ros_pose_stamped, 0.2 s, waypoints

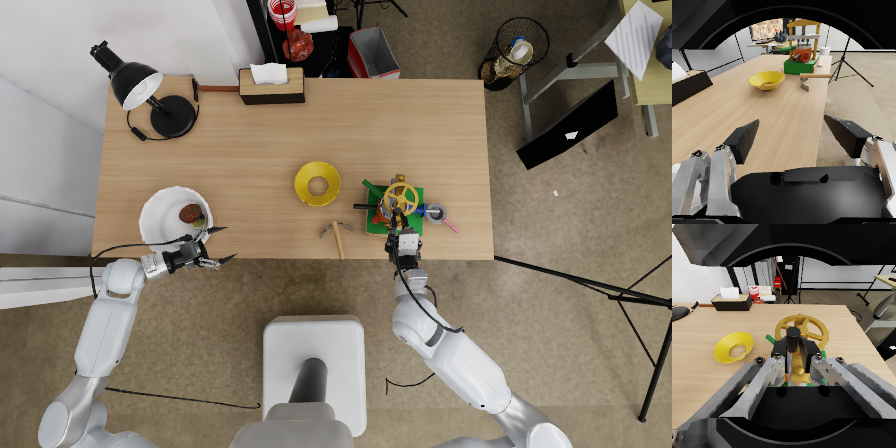R 613 -278 258, 90 3 -44, 3 -100 0, 18. L 555 211 118, 35 -86 -37, -92 -38 0, 89. Camera 474 -110 1127, 13 0 -99, -2 -100 0
right_pose: {position: {x: 0.6134, y: -0.2778, z: 0.2578}, orientation: {x: -0.849, y: -0.013, z: -0.529, w: 0.007}}
right_gripper: {position: 0.0181}
left_pose: {position: {x: 0.5554, y: 0.2110, z: 0.1183}, orientation: {x: 0.688, y: -0.460, z: 0.466, w: 0.314}}
left_gripper: {position: 0.0892}

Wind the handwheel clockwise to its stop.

right_pose: {position: {x: 0.6305, y: -0.2589, z: 0.2585}, orientation: {x: -0.848, y: -0.014, z: -0.530, w: 0.011}}
right_gripper: {position: 0.0000}
left_pose: {position: {x: 0.5554, y: 0.2111, z: 0.1181}, orientation: {x: 0.688, y: -0.460, z: 0.466, w: 0.314}}
left_gripper: {position: 0.0897}
